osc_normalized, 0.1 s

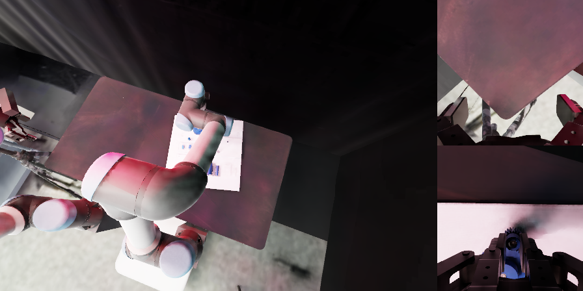R 605 -116 42, -1 0 -100, 21 -98 0, 14. L 271 440 298, 0 0 -100, -67 -75 0, 85. Camera 216 -334 976, 29 9 -95, 30 -96 0

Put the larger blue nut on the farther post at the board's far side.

[-0.002, -0.001, -0.005, 0.000, 0.000, 0.000, 1.00, 0.000, 0.000, 0.000, 0.000, 0.000, 0.000, -1.00]
